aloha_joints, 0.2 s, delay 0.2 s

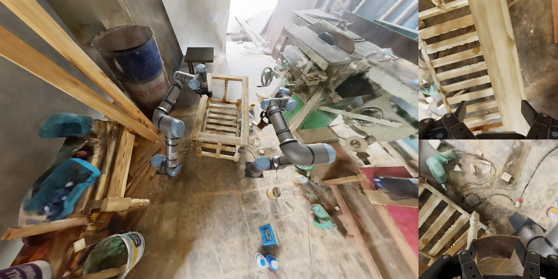R joints -83 -79 -99 -105 100 60, 354 -502 501, -25 15 -96, -80 -59 12, 66. L joints -113 -119 -46 -99 88 -181, 599 53 565, 7 -8 -99, 38 92 -4, 88. Camera -329 -19 1390, 49 2 -87, 3 -100 -1
[-1.964, -2.079, -0.808, -1.733, 1.528, -3.151, 1.00, -1.444, -1.378, -1.736, -1.833, 1.751, 1.047, 0.75]

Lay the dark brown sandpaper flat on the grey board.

[-1.943, -2.117, -0.769, -1.741, 1.536, -3.225, 1.00, -1.461, -1.391, -1.799, -1.769, 1.723, 0.984, 0.63]
